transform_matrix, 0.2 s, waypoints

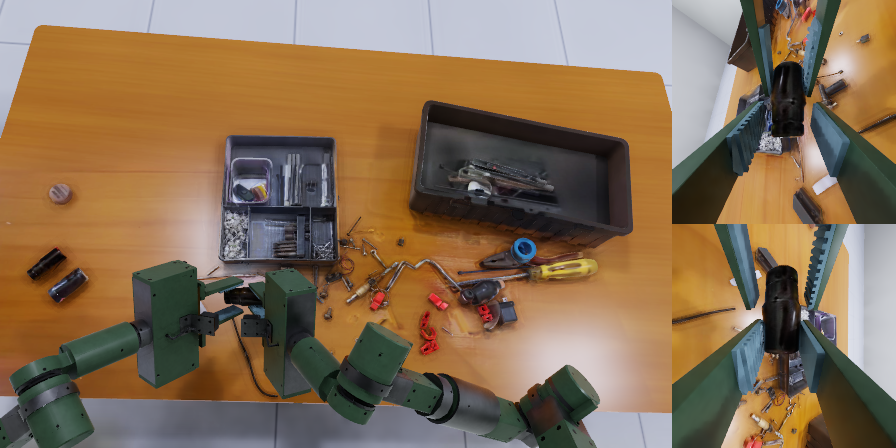R 448 -28 129, 62 36 -70, 76 -7 64, 28. L 452 11 128, 41 -71 -57, -77 7 -64, 42. Camera 242 -58 918, 37 -12 -92, -9 -99 9
right matrix: -0.184 0.764 0.618 0.448 0.930 -0.069 0.362 -0.028 0.319 0.641 -0.698 0.129; gripper: 0.028
left matrix: -0.492 -0.766 0.413 0.452 -0.703 0.069 -0.708 0.011 0.514 -0.639 -0.572 0.128; gripper: 0.042

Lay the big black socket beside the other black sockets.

right matrix: -0.191 0.765 0.615 0.449 0.927 -0.065 0.369 -0.029 0.322 0.640 -0.697 0.129; gripper: 0.056
left matrix: -0.495 -0.766 0.411 0.454 -0.700 0.070 -0.711 0.011 0.515 -0.640 -0.571 0.128; gripper: 0.000
